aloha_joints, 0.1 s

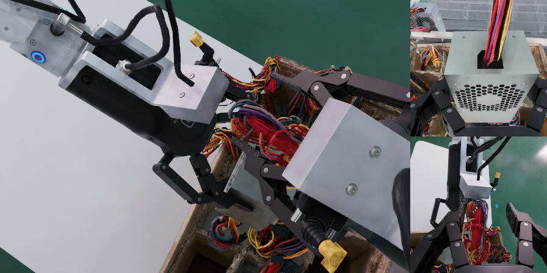R joints 142 -51 -67 74 -52 -80 34, 416 45 611, 19 82 -54, 92 5 39, 55. L joints -99 35 56 -75 56 73 -27, 434 30 417, 19 -85 -50, -98 -21 -1, 84. Camera 255 -17 999, 28 21 -94, 59 -80 0
[-1.726, 0.607, 0.973, -1.312, 0.984, 1.266, -0.478, 0.88, 2.471, -0.884, -1.169, 1.287, -0.910, -1.396, 0.597, 0.58]

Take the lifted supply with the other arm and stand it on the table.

[-1.720, 0.580, 0.960, -1.287, 0.962, 1.288, -0.454, 0.45, 2.493, -0.830, -1.171, 1.306, -0.904, -1.434, 0.614, 0.59]
